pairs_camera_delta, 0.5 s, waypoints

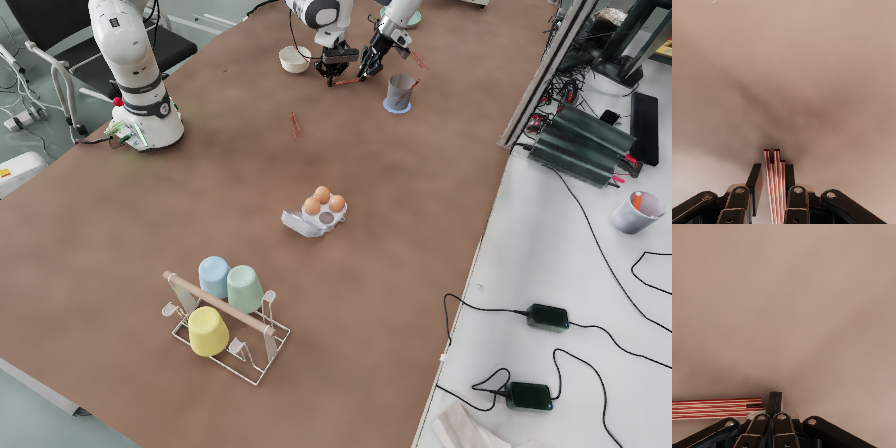R -24 -517 1413, -11 59 80, -94 21 -28, 0. L 95 -551 1444, -47 62 63, 33 78 -52, 22. Camera 871, 6 -57 -82

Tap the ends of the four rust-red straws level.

R: position x=+0 y=-1 z=-1 grip=+48 | L: position x=+0 y=+2 z=+1 rotation rx=+0.0 ry=+0.0 rz=+0.0
